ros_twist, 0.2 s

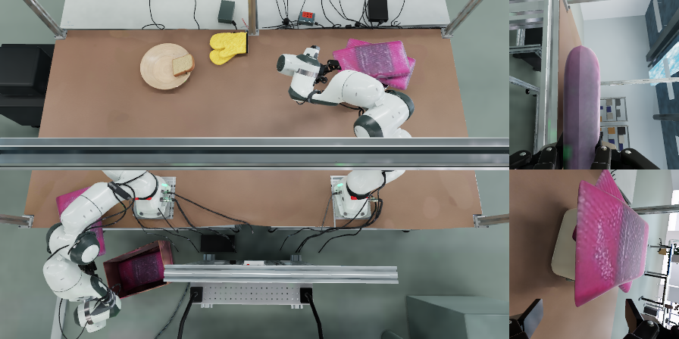R 517 -398 1027, 22 -80 -56, 16 -54 83, 89. L -322 817 806, 94 33 -5, 7 -3 100, 32. Camera -307 -9 2358, 25 0 -97, 0 -100 0

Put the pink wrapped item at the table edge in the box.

right_twist: {linear: {x: -0.015, y: 0.029, z: -0.023}, angular: {x: -0.13, y: -0.04, z: 0.07}}
right_gripper: {position: 0.089}
left_twist: {linear: {x: -0.159, y: 0.045, z: 0.052}, angular: {x: 0.04, y: 0.13, z: 0.97}}
left_gripper: {position: 0.000}
